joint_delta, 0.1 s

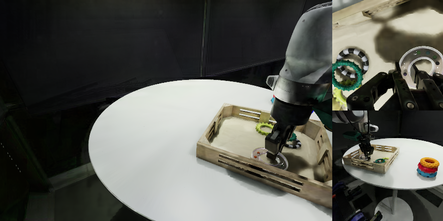R joints 12 4 9 -148 -6 153 20, 418 163 18, 1 0 -100, -12 99 -1, 23. Camera 281 573 350, 76 -43 -48, -51 -86 -5

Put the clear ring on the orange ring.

R492454495504521450464477
